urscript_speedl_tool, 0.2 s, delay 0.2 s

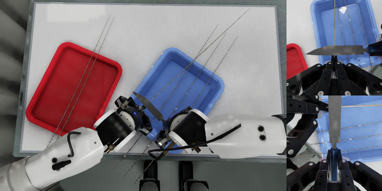R 67 675 12, -14 99 7, 71 6 70, 16. L -10 687 62, 29 90 32, 68 4 -73, 3. Camera 837, -1 99 15, 100 1 0

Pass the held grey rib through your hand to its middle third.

speedl(in_tool([-0.001, -0.008, 0.005, 0.00, 0.00, 0.00]), a=5) # right
rq_move(255) # right
speedl(in_tool([-0.001, -0.001, -0.001, 0.00, -0.01, 0.00]), a=5) # left
rq_move(255) # left
